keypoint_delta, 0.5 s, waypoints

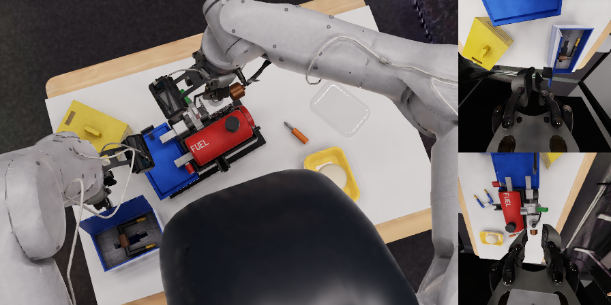R -48 1020 329, -26 96 -10, -51 -5 86, 28. L -246 1097 146, 1 100 1, 42 1 -91, 0. Camera 1270, 0 98 20, 100 0 0

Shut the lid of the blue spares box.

R505499500503500498499500505 L500503502499500498500500498
